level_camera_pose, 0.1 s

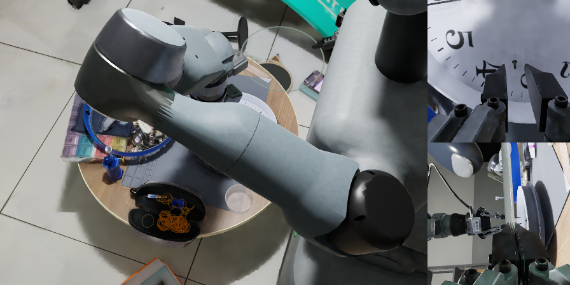R 270 928 824, -94 0 -35, 0 100 0, 2. L -6 964 575, 1 100 0, 65 0 -76, 16. Camera 1016, 0 87 50, 100 0 0
R568732456406500465500600500002 L499741394501600500565500424016

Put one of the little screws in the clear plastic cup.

R568732456406500465500600500000 L499742393501600500565500424015
